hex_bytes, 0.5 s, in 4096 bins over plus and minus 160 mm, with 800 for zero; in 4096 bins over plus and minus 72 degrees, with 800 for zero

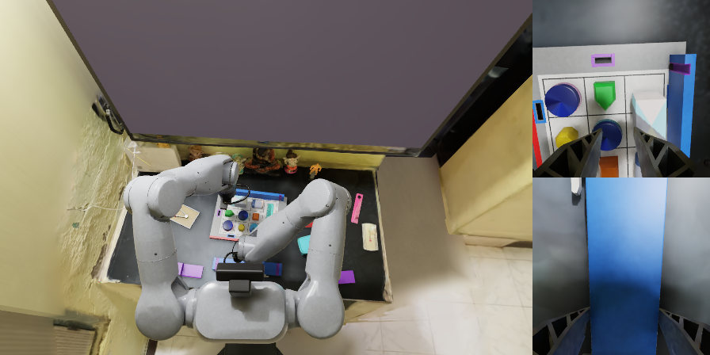R -20 1264 282, 0 100 0, 9 0 100, 47. L -115 1159 519, 1 100 2, 15 -2 99, 24. Camera 1285, 2 88 48, 100 -2 0

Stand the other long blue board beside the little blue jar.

9198D13507B795D5909048944213776C25D5AC7A4B
